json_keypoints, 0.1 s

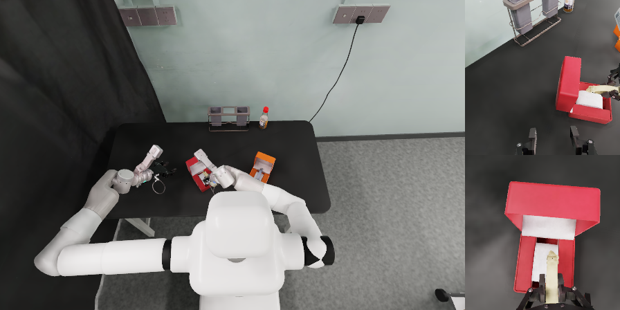R 420 122 84, 41 34 -85, 65 -76 1, 16. L 432 300 174, 57 -52 -64, -67 -74 0, 48. Camera -111 23 1227, 50 -2 -87, -3 -100 1
{"right": {"points": [371.4, 81.3, 186.2, 408.8, 135.5, 84.3, 431.8, 108.5, 84.6]}, "left": {"points": [364.4, 361.8, 251.2, 409.7, 274.6, 174.3, 455.2, 325.1, 174.0]}}

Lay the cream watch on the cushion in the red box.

{"right": {"points": [371.4, 91.6, 184.8, 414.8, 138.9, 82.9, 427.2, 123.2, 82.8]}, "left": {"points": [364.3, 361.6, 251.1, 409.2, 274.1, 174.2, 455.5, 325.3, 173.9]}}
